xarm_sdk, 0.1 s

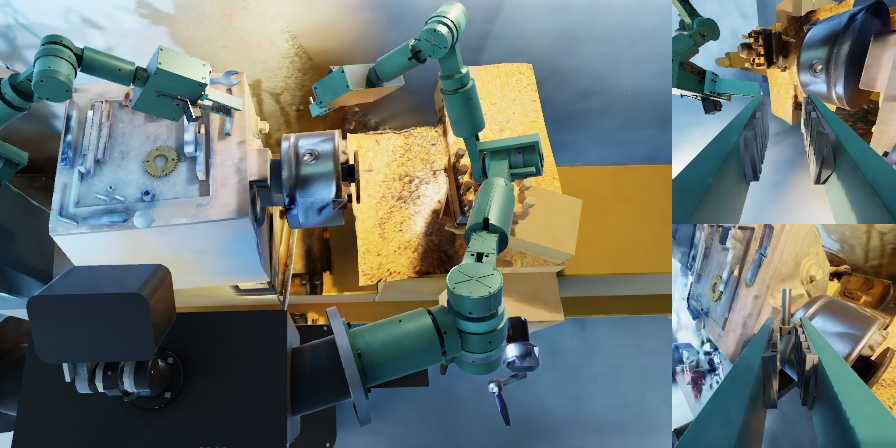R 472 -207 426, 9 63 -77, 43 -72 -54, 10. L 451 -41 471, 0 -81 -58, 1 58 -81, 22. Camera -82 -213 1308, 33 -2 -94, -3 -100 1
right.set_servo_cartesian([471.7, -207.0, 426.4, -145.3, -19.7, 17.7])
right.set_gripper_position(111)
left.set_servo_cartesian([451.4, -40.7, 470.9, -125.5, 0.3, 179.9])
left.set_gripper_position(238)

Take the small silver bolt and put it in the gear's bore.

right.set_servo_cartesian([447.1, -148.5, 439.3, -134.3, -12.7, 4.6])
right.set_gripper_position(2)
left.set_gripper_position(235)
